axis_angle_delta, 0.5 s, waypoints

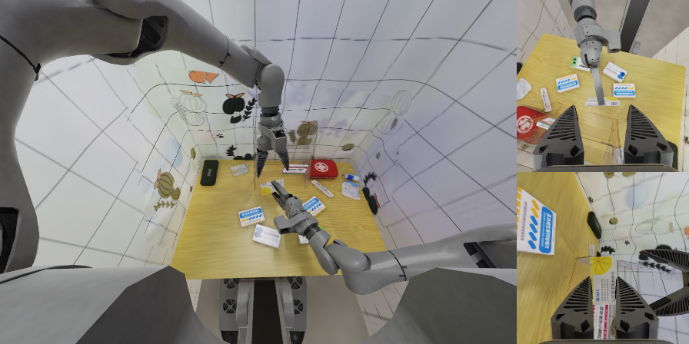R 396 -45 162, 85 44 -28, 27 8 96, 57. L 423 -32 255, -26 -9 -96, -29 96 -1, 120. Base. Head 0 53. Camera 53 25 745, 60 1 -80, 1 -100 0

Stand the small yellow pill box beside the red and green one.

right position: -0.1 0.0 0.0; rotation: -0.16 -0.72 0.68 0.3; gripper: 5.4
left position: -0.2 0.0 -2.3; rotation: 0.49 0.87 0.06 0.3; gripper: 12.0
base: 0.0 0.0 0.0
head: 0.0 -0.1
